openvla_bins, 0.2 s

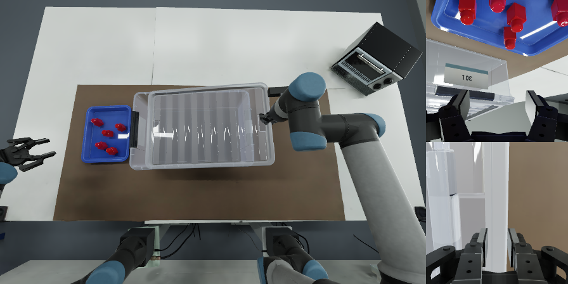R 253 -90 649, 5 17 98, 100 -4 -4, 19. L -693 23 614, 67 -35 65, -56 -82 14, 55. Camera 863, 2 -17 -99

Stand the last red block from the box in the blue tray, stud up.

112 131 127 128 128 128 1 128 128 128 128 128 128 165
